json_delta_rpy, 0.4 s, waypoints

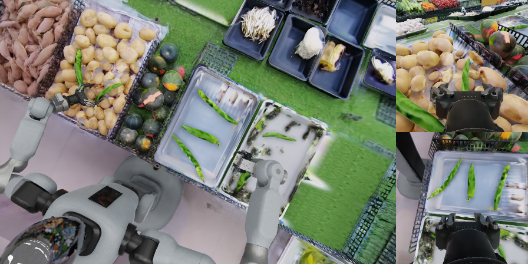R 424 -401 184, 2 30 -95, 99 10 5, 51. L 426 392 39, 67 -41 -61, -56 -82 -7, 93. Camera 392 -215 1354, 6 2 -100, 44 -90 0

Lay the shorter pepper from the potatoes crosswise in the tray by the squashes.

{"right": {"position": {"x": 0.1, "y": -0.2, "z": 0.2}, "rotation": {"roll": 0.1, "pitch": -0.1, "yaw": -0.1}, "grip": 0.51}, "left": {"position": {"x": 16.9, "y": -8.3, "z": -40.3}, "rotation": {"roll": 4.3, "pitch": 6.0, "yaw": 1.5}, "grip": 0.44}}
